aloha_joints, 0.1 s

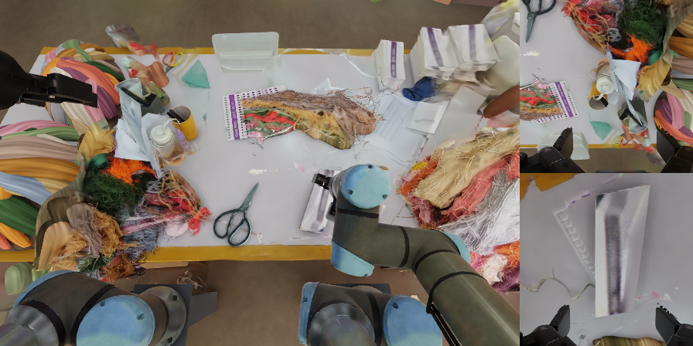R joints 82 -110 154 -156 -96 14, 340 -221 153, 36 -14 -92, 38 93 0, 88. L joints 73 -127 112 -104 -83 -14, 371 340 487, 49 -1 -87, 1 100 0, 87. Camera 78 7 813, 42 0 -91, 0 -100 0
[1.267, -2.224, 1.955, -1.810, -1.440, -0.252, 1.00, 1.423, -1.927, 2.684, -2.720, -1.676, 0.238, 1.00]

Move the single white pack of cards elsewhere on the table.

[1.267, -2.224, 1.955, -1.810, -1.440, -0.252, 1.00, 1.426, -1.759, 2.741, -2.935, -1.679, 0.242, 1.00]
